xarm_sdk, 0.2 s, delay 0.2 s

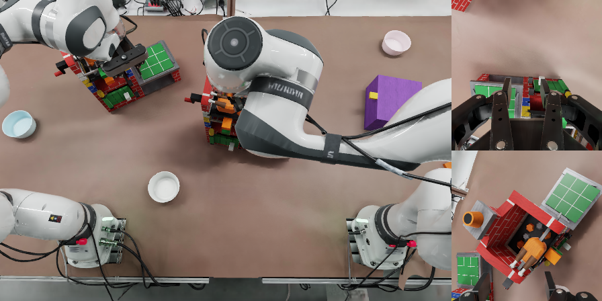R 308 28 461, 38 1 -92, -82 -45 -35, 67. L 444 337 321, 0 0 -100, -56 83 0, 41. Camera -68 31 1063, 32 0 -95, 1 -100 0
right.set_servo_cartesian([308.0, 28.0, 461.0, -159.4, -9.4, -65.0])
right.set_gripper_position(649)
left.set_servo_cartesian([444.3, 337.1, 321.3, 179.8, 0.1, -146.2])
left.set_gripper_position(395)

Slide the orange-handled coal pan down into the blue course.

right.set_servo_cartesian([260.8, 32.1, 358.4, -165.4, -37.7, -34.8])
right.set_gripper_position(646)
left.set_servo_cartesian([444.3, 336.9, 321.2, 179.9, 0.0, -146.2])
left.set_gripper_position(396)
